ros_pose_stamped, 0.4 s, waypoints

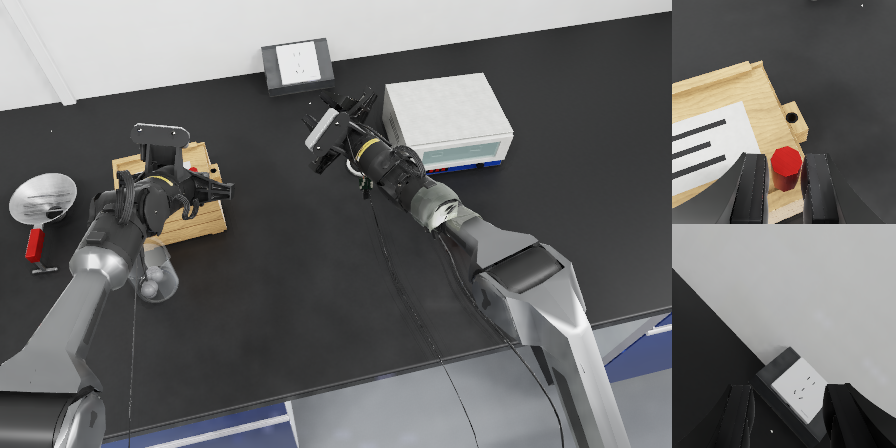R 670 -88 157, 91 40 -7, 34 -67 65, 33. L 570 134 155, 73 -25 -63, -34 -94 -2, 15. Camera 18 34 778, 55 -13 -82, -23 -97 0
right_pose: {position: {x: 0.6704, y: -0.0883, z: 0.1571}, orientation: {x: 0.617, y: 0.390, z: 0.676, w: 0.102}}
right_gripper: {position: 0.0327}
left_pose: {position: {x: 0.5696, y: 0.1339, z: 0.1554}, orientation: {x: 0.890, y: -0.159, z: 0.423, w: 0.062}}
left_gripper: {position: 0.0148}

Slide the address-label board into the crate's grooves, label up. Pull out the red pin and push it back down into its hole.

right_gripper: {position: 0.0336}
left_pose: {position: {x: 0.5879, y: 0.1216, z: 0.1699}, orientation: {x: 0.878, y: -0.146, z: 0.451, w: 0.061}}
left_gripper: {position: 0.0000}
